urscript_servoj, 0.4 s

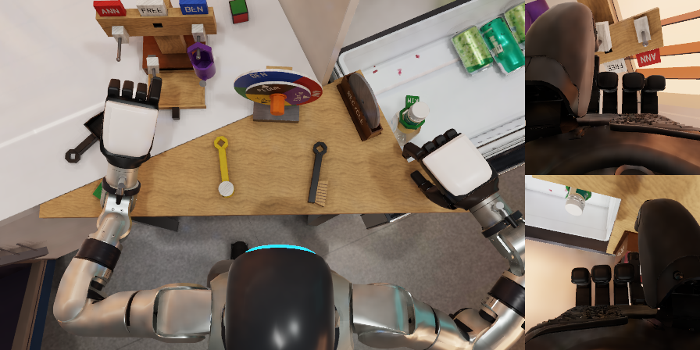R joints 19 -59 -45 10 -26 -68 14, 244 -257 78, 16 57 -81, 73 48 49, 33, tips -64 76 186, -70 127 191, -56 85 122, -74 95 116, -93 101 109. L joints 3 72 -13 -12 42 14 49, 382 215 147, 91 -30 -30, -20 32 -92, 4, tips -24 -83 190, -25 -110 194, -29 -83 134, -49 -87 131, -70 -93 128. Camera 81 27 878, 18 0 -98, -1 -100 0
servoj([0.3345, -1.0360, -0.7895, 0.1715, -0.4567, -1.1916, 0.2487]) # right
rq_move(171) # right
set_thumb([-0.064, 0.076, 0.186]) # right
set_index([-0.070, 0.127, 0.191]) # right
set_middle([-0.056, 0.085, 0.122]) # right
set_ring([-0.074, 0.095, 0.116]) # right
set_little([-0.093, 0.101, 0.109]) # right
servoj([0.0492, 1.2580, -0.2279, -0.2051, 0.7280, 0.2381, 0.8597]) # left
rq_move(243) # left
set_thumb([-0.024, -0.083, 0.190]) # left
set_index([-0.025, -0.110, 0.194]) # left
set_middle([-0.029, -0.083, 0.134]) # left
set_ring([-0.049, -0.087, 0.131]) # left
set_little([-0.070, -0.093, 0.128]) # left

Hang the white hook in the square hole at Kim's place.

rq_move(162) # right
set_thumb([-0.064, 0.077, 0.186]) # right
set_index([-0.070, 0.126, 0.191]) # right
servoj([-0.3012, 1.1833, -0.3249, 0.2045, 0.5893, -0.2283, 0.9556]) # left
rq_move(255) # left
